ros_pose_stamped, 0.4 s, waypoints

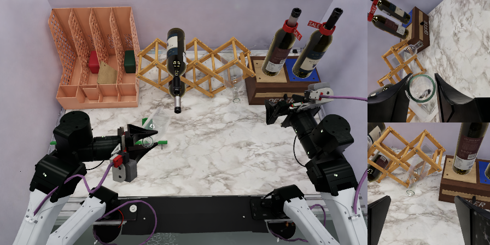R 246 -249 335, 98 22 -3, 22 -98 -2, 85. L 113 116 349, 16 -97 -18, -68 2 -73, 30. Camera -170 42 941, 49 -1 -87, -1 -100 0
right_pose: {position: {x: 0.2464, y: -0.2489, z: 0.3349}, orientation: {x: -0.712, y: -0.073, z: -0.693, w: 0.083}}
right_gripper: {position: 0.0855}
left_pose: {position: {x: 0.1133, y: 0.1162, z: 0.3486}, orientation: {x: 0.333, y: -0.691, z: 0.616, w: 0.182}}
left_gripper: {position: 0.0297}

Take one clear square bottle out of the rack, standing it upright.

right_pose: {position: {x: 0.2464, y: -0.2497, z: 0.3397}, orientation: {x: -0.704, y: -0.078, z: -0.701, w: 0.080}}
right_gripper: {position: 0.0864}
left_pose: {position: {x: 0.1475, y: 0.0719, z: 0.3311}, orientation: {x: 0.443, y: -0.612, z: 0.557, w: 0.347}}
left_gripper: {position: 0.0000}
